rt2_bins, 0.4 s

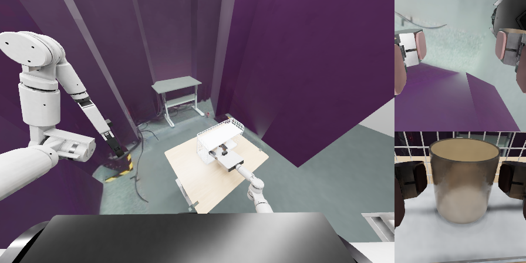R 677 -175 72, 84 45 -31, 47 -88 1, 99. L 435 433 364, -9 -2 -100, -69 -72 8, 102. Base. Camera 59 -2 872, 71 -2 -70, -1 -100 2

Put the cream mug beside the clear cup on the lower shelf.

0 127 128 129 128 128 128 0 128 128 128 128 128 128 0 128 128 128
